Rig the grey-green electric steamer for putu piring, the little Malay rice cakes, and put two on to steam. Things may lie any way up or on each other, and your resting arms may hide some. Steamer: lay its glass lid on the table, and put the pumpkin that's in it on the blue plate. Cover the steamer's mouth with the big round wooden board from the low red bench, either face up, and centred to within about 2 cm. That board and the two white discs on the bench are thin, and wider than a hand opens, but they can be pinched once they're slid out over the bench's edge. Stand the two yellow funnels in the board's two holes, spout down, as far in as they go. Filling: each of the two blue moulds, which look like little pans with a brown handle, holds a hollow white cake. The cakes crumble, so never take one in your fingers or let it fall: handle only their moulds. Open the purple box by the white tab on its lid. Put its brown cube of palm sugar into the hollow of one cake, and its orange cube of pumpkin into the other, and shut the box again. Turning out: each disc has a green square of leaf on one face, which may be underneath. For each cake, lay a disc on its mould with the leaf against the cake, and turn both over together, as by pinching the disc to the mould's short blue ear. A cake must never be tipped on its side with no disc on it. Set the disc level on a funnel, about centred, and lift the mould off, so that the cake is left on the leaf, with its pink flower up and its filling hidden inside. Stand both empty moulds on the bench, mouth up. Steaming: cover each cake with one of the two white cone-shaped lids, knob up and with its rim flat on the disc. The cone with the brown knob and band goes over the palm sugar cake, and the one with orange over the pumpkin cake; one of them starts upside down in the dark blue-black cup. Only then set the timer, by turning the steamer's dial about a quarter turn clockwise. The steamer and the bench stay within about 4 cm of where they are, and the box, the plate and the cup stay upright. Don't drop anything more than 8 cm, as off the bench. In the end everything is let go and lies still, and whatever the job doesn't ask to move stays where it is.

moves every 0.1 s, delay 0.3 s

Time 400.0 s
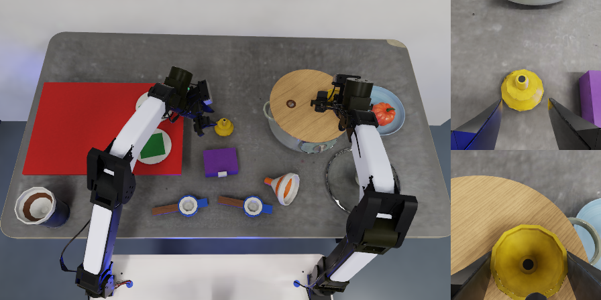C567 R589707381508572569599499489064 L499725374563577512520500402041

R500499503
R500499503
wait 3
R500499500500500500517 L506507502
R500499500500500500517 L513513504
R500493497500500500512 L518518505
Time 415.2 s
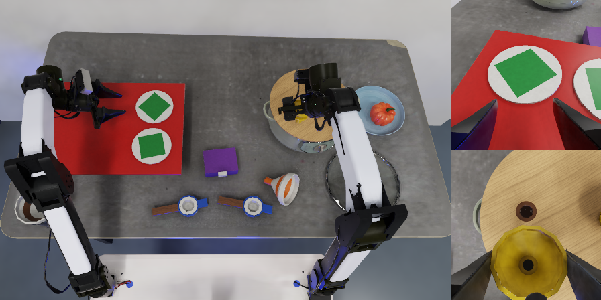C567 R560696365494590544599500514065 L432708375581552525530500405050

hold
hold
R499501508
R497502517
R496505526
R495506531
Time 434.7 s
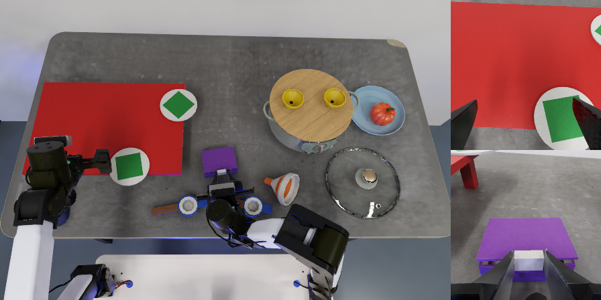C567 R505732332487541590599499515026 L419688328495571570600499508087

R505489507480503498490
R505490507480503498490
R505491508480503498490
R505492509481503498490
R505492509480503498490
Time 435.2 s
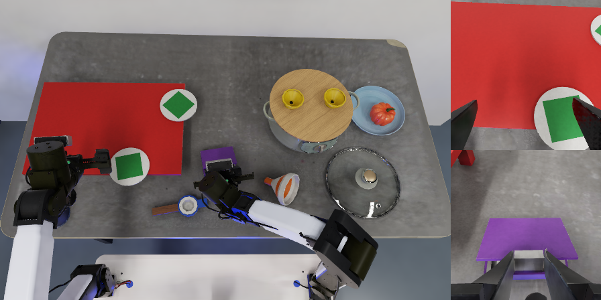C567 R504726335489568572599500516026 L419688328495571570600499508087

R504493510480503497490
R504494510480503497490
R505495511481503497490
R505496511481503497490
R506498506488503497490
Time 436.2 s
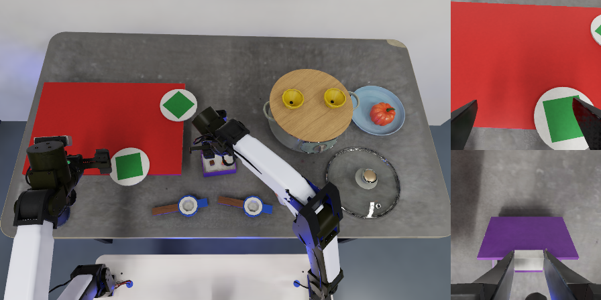C567 R503718344494597525599502515026 L419688328495571570600499508087

R506501506491502497490
R506500506490502496490
R506501504493502497490
R507502501497502497490
R506502500499502498490
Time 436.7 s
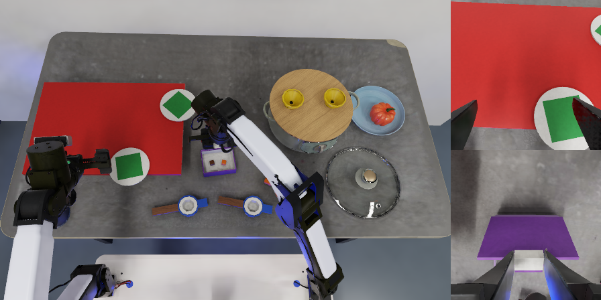C567 R502717347496599510599502514026 L419688328495571570600499508087

R506503500499502497490
R506503500499502497490
R506502500500502497490
R506502500
R505502501
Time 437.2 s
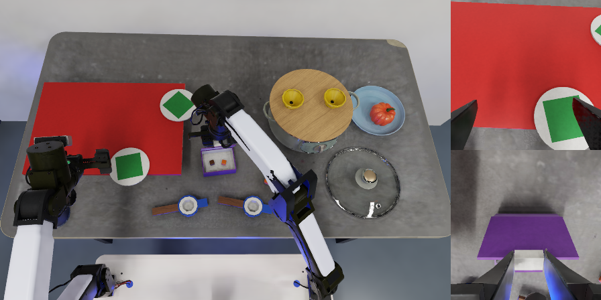C567 R502717347496600508599502514026 L419688328495571570600499508087

R504502501
R503502501
R503502501
R502501501
R501501502
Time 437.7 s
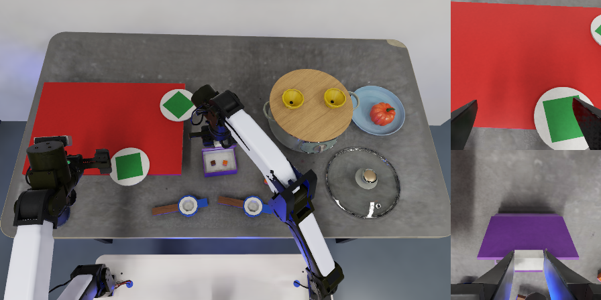C567 R503717347498600508599501513026 L419688328495571570600499508087

R501501502
hold
hold
R501501501500500500521
R501500501500500500521
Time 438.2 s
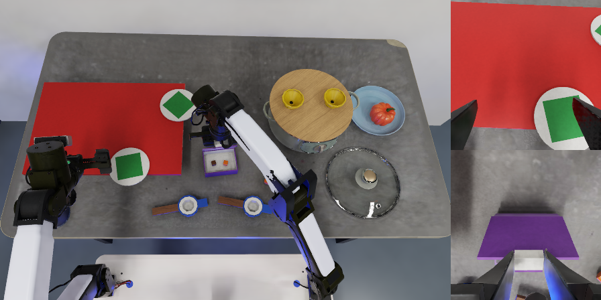C567 R503717347498600508599501513026 L419688328495571570600499508087

R499499501500500501514
R493495500501499503500
R493495499501499503500
R495497499
R496497500
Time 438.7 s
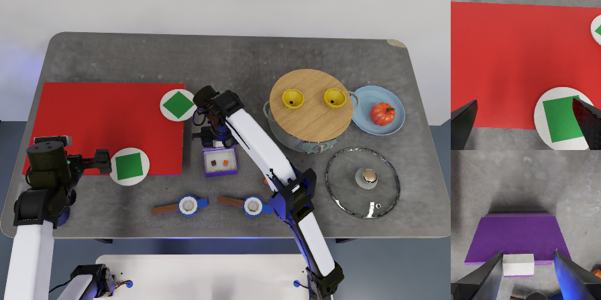C567 R505719348501600507599498512046 L419688328495571570600499508087

R498485500505500504500
R499473498509500507500
R502473489512500504500
R505481481512501500500
R507503479510501498483
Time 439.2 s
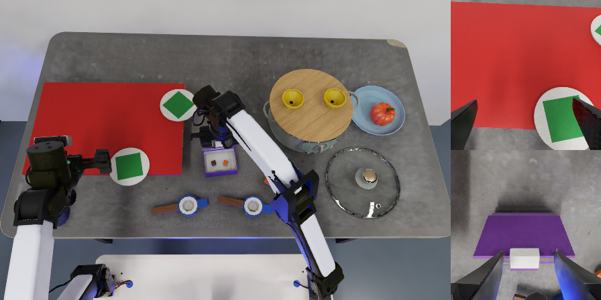C567 R505714346496599512599502513046 L419688328495571570600499508087

R507517482509501499483
R505514494506502500491
R501513499506502501500
R502516499506501501500
R502517498505501500500
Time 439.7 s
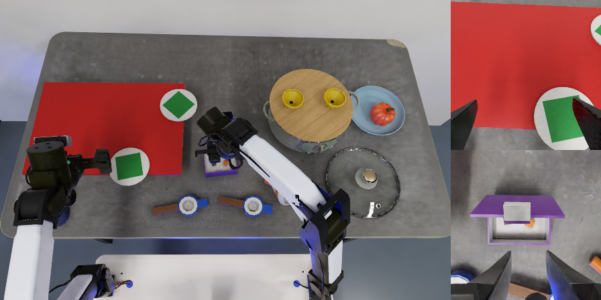C567 R508714336497597524599500514030 L419688328495571570600499508087

R500511500504501501500
R500508501504501501500
R500508501504501500500
R500507502503500500500
R500506502
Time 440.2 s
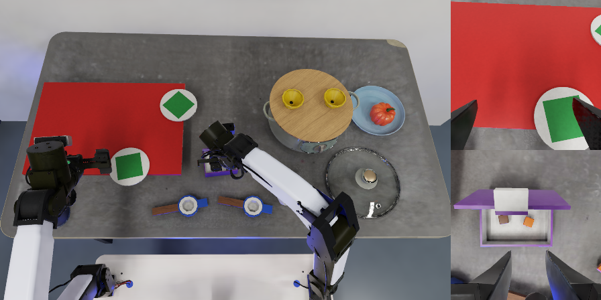C567 R509721334496596529599500513030 L419688328495571570600499508087

R501506502503501500500
R501506501503501500500
R501506501503500500500
R500502502
R500499502
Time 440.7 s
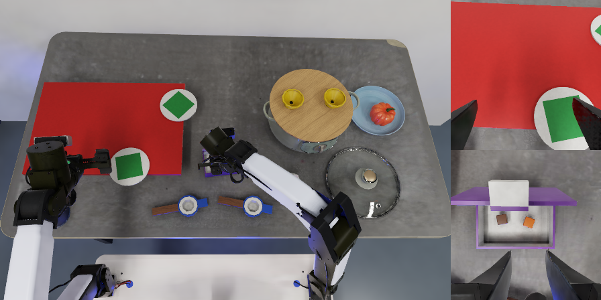C567 R509726334496595531599500513030 L419688328495571570600499508087

R500498502
R501499502
R501499502
R501499502
hold
hold
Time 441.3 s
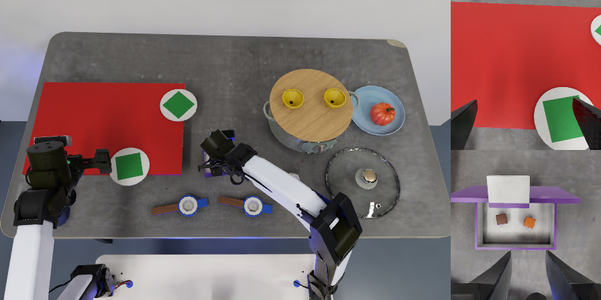C567 R509726334496595532599500513030 L419688328495571570600499508087

hold
hold
R500508503
R499516506
R499523509
R499524509
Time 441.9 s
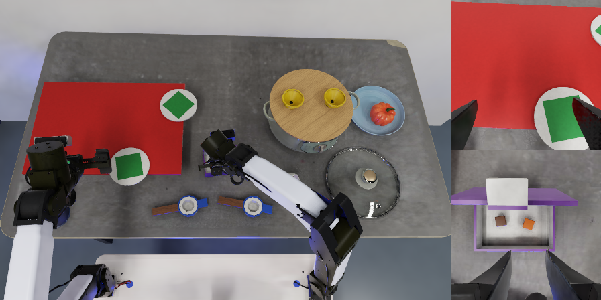C567 R509727334496594533599500513030 L419688328495571570600499508087

R498519508
R497515506
R498513505
R499512504
R499509503
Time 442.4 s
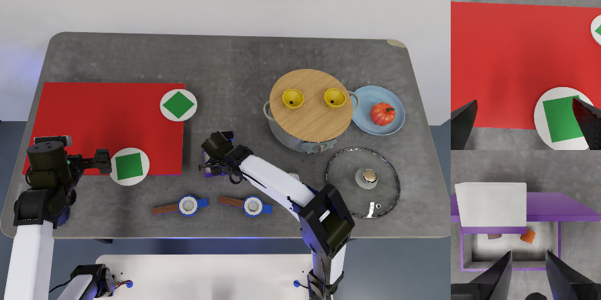C567 R509736338496594533599499512030 L419688328495571570600499508087

R498508502
R498508501
R498509501
R499509502
R499507501
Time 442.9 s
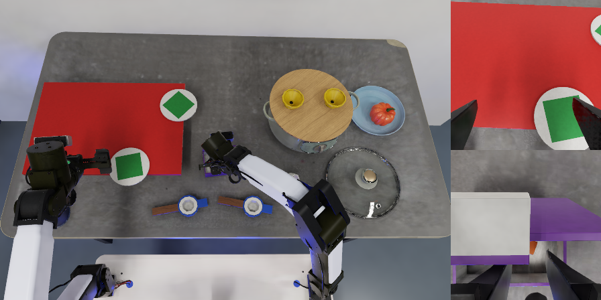C567 R509740340496594534599499512030 L419688328495571570600499508087

R499504500499500501478
R498503499499500501478
R499502499499500501489
R499502499499500500493
R499503499499499500493
